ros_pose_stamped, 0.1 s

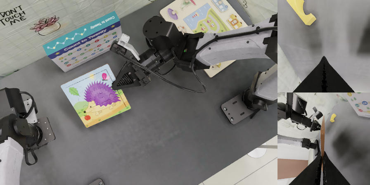R 226 39 132, -4 95 -30, 50 -24 -84, 4. L 217 294 74, 3 9 -100, -10 -99 -9, 0. Camera 66 62 801, 17 -10 -98, -50 -86 0
right_pose: {position: {x: 0.2262, y: 0.0389, z: 0.1320}, orientation: {x: -0.775, y: -0.219, z: -0.135, w: 0.577}}
right_gripper: {position: 0.0045}
left_pose: {position: {x: 0.2174, y: 0.2941, z: 0.0735}, orientation: {x: -0.998, y: 0.050, z: -0.015, w: 0.044}}
left_gripper: {position: 0.0000}

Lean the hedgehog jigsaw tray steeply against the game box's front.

right_pose: {position: {x: 0.2388, y: 0.0062, z: 0.1323}, orientation: {x: -0.751, y: -0.294, z: -0.188, w: 0.561}}
right_gripper: {position: 0.0000}
left_pose: {position: {x: 0.2231, y: 0.2982, z: 0.0948}, orientation: {x: -0.997, y: 0.053, z: -0.032, w: 0.045}}
left_gripper: {position: 0.0002}
